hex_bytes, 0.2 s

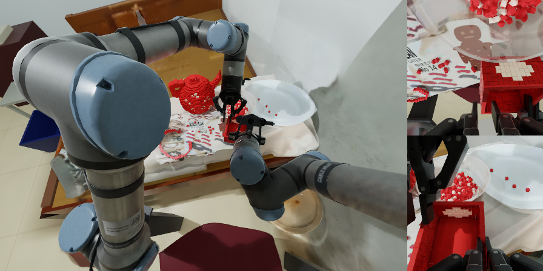R 92 584 309, 15 73 66, 97 2 -24, 7. L 21 555 363, -16 76 -63, 97 0 -24, 23. Camera 654, -12 88 47, 99 14 0

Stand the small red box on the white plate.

800800800800800800FFF7FB7FA7F7800800800BF2
